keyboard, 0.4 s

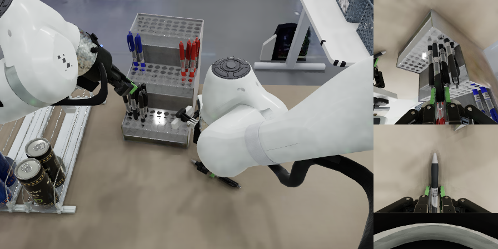R 83 704 448, -2 100 2, 53 0 85, 15. L -123 536 574, 46 81 36, -58 -2 81, 15. Camera 719, 2 76 65, 100 -2 0

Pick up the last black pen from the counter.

R> r1 x15 L> f7 x15
